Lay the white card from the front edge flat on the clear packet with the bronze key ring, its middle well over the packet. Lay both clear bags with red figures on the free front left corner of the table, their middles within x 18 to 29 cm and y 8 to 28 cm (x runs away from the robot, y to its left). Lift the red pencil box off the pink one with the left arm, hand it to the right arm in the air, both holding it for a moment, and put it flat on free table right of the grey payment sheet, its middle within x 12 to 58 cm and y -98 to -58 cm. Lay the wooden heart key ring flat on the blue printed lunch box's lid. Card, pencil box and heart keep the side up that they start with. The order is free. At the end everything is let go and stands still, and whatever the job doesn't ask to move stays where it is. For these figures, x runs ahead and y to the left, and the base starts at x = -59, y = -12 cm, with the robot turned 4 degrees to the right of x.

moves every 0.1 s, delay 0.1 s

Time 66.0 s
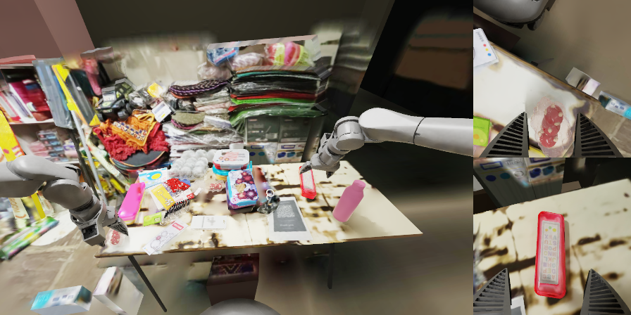C537 R590642403510589544598499480110e618547292 L382669338492599511416499446070e382523271 E500536

hold
L500491500
L500481500
L508465504500497499500
L515454509501495498500
L533464522502488495500
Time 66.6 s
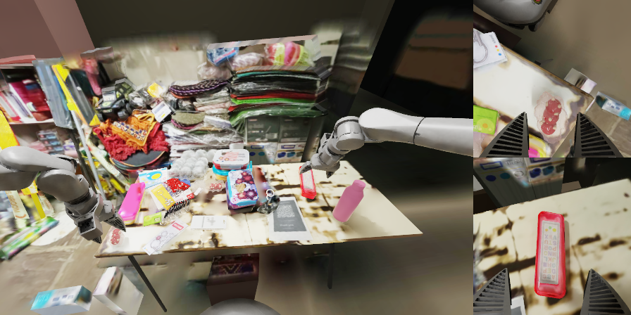C537 R590642403510589544598499480110e618547292 L384659337492599509418499442070e382521269 E500536

L548472539503481492500
L551483538501479493500
L551490533500479494500
L551494532500479493500
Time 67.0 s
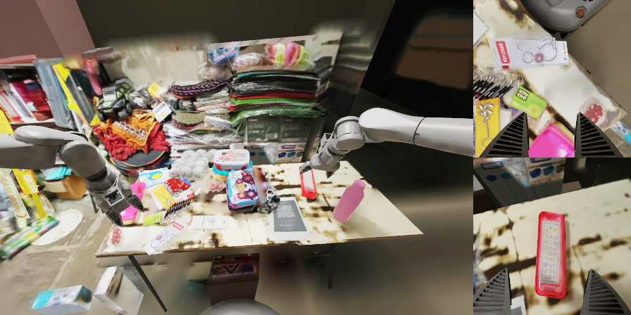C537 R590642403510589544598499480110e618547292 L407649355503599512444511418070e386515278 E500536

L551496532499478493500
L551499534499478493500
L550502535499479493500
L547505535499479493500
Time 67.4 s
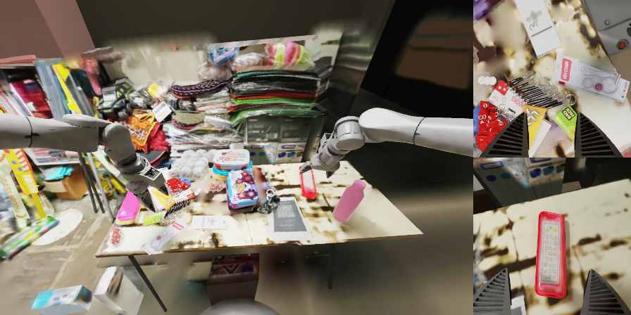C537 R590642403510589544598499480110e618547292 L426647368510599514471516406070e394514290 E500536

L547507536499478494500
L546510536499478494500
L546512537499479493500
L546513537499478493500
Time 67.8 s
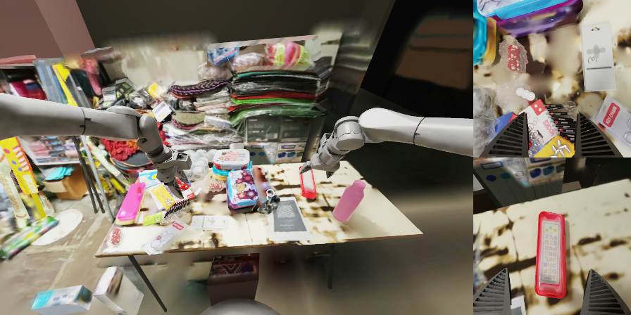C537 R590642403510589544598499480110e618547292 L449648388517597520509518402070e407518304 E500536

L546513536499478493500e533526526
L543513532499480494500e532527522
L538516526498482494500
L529513518498487496500
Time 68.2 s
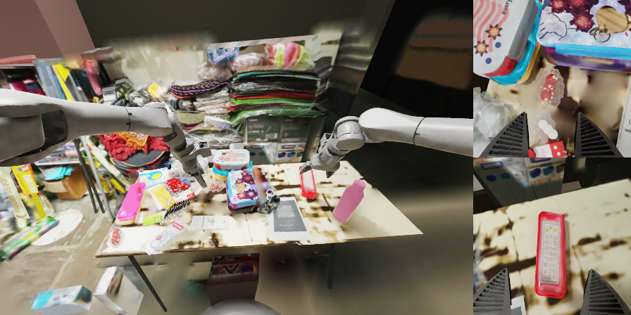C537 R590642403510589544598499480110e618547292 L464649401520595525535517408070e418525312 E500536

L521510512499491497500
L511506505499496499500
L504504499
L501502498
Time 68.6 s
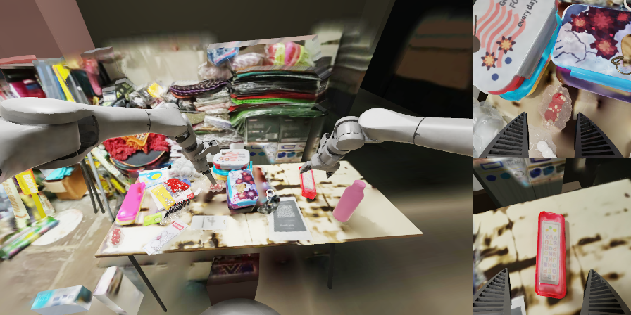C537 R590642403510589544598499480110e618547292 L469651405521594526542515411070e424528315 E500536

L500502498
L500502498
L500502498
L500502498
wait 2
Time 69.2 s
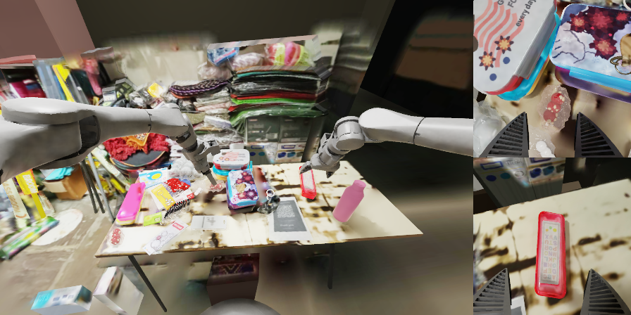C537 R590642403510589544598499480110e618547292 L469652404520595525542515411070e426530315 E500536

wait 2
L502508501500501500500
L503515503500502499500
L505524505501504499500
L507531507501504500500
L508529506
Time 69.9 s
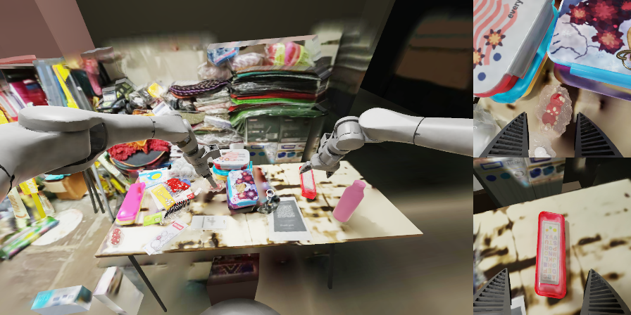C537 R590642403510589544598499480110e618547292 L470660406522594525539515409070e429534316 E500536

L509524505
L507519505
L506516504
L504509503
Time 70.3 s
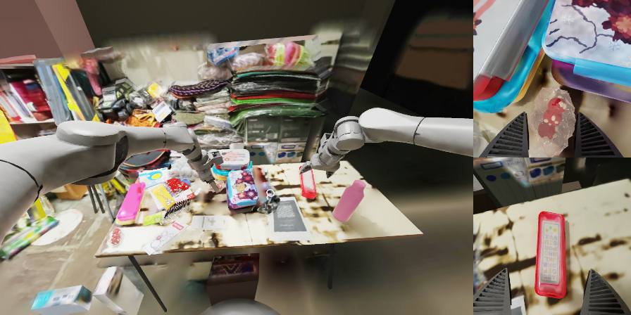C537 R590642403510589544598499480110e618547292 L472669408522595525539515409070e437540317 E500536

L503503502
L502500502
L501499502
L501499502
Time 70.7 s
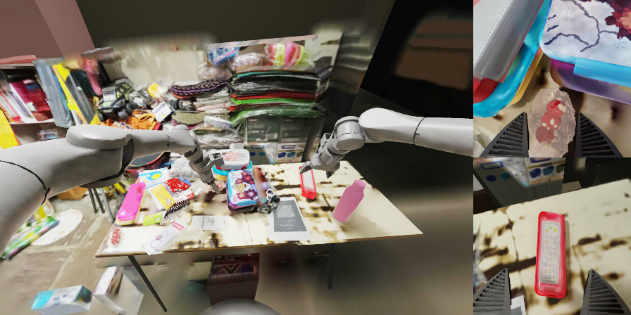C537 R590642403510589544598499480110e618547292 L473670408522594524539515409070e438541318 E500536

L501499502
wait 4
L500500500500500500495
L500500500500500500495
L500500500500500500492
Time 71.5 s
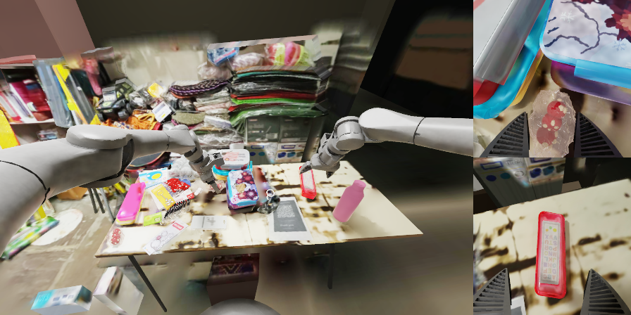C537 R590642403510589544598499480110e618547292 L473670408522594525538515409064e438541318 E500536

L500500500500500500492
L500500500500500500492
L500500500500500500492
L500500500500500500492
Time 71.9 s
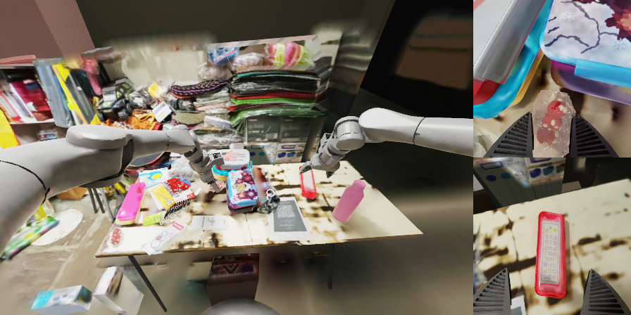C537 R590642403510589544598499480110e618547292 L473670408522594525538515409051e438541318 E500536

L500500500500500500492
L500500500500500500492
L500500500500500500492
L500500500500500500492
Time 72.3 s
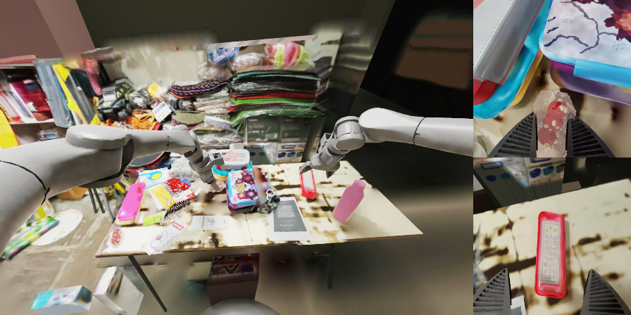C537 R590642403510589544598499480110e618547292 L473670408522594525538515409043e438541318 E500536

L500500500500500500492
L500500501500500500492
L500500501500500500495
L500500500500500500492
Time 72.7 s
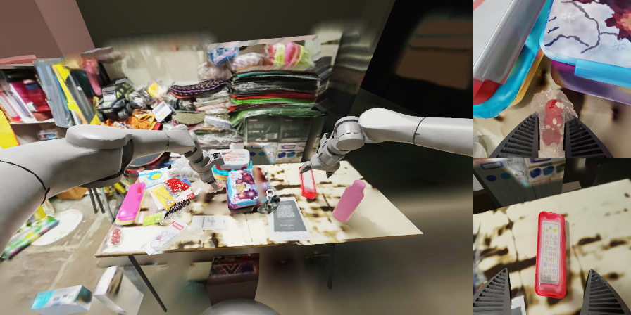C537 R590642403510589544598499480110e618547292 L473670408522594525539515409034e438541318 E500536

L501500499500501500492
L500500500500500500495
L500500500500500500495
L500492498500500500506
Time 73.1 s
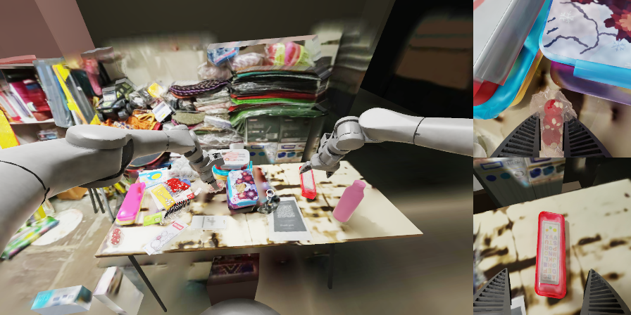C537 R590642403510589544598499480110e618547292 L473670408522594525538515409034e436540317 E500536

L500483496
L496472489
L493465482
L491470484
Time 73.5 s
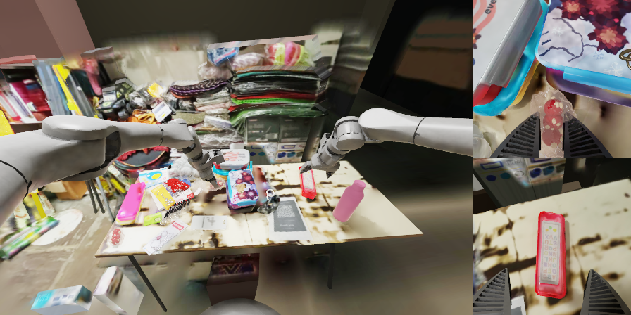C537 R590642403510589544598499480110e618547292 L473659403522594525537515408034e428534316 E500536

L492478488
L496489493
L498496498
hold
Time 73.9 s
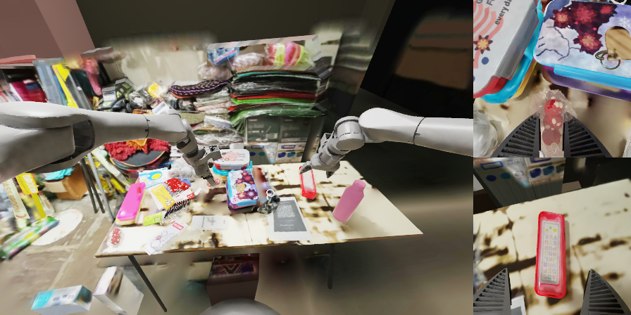C537 R590642403510589544598499480110e618547292 L471655400522594525538515409034e421529313 E500536

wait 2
L492500492499504500500
L483500485499508500500
L471499479500513500500
L465498473501517500500
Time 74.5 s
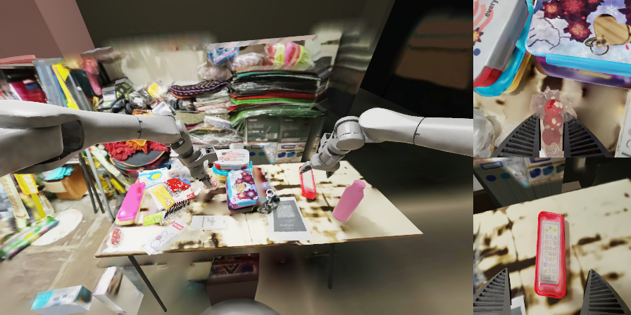C537 R590642403510589544598499480110e618547292 L463655393525595520524514404034e413528309 E500536

L457497467501520499500
L453497463500522499500
L450498462500522499500
L451498461500522499500e468505471
